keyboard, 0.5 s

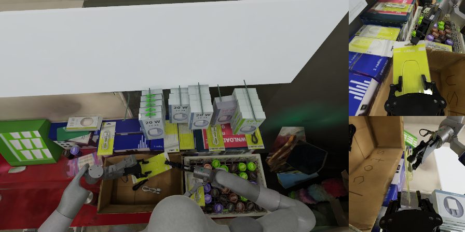R -46 965 258, -94 17 31, -19 -98 -6, 35. L -159 971 241, 79 55 26, 32 -1 -95, 45. Camera 1237, -2 87 49, 100 2 0

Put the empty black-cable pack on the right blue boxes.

R> d7 f1 s16 k4 q11 l1 L> d5 f2 s10 e9 x7
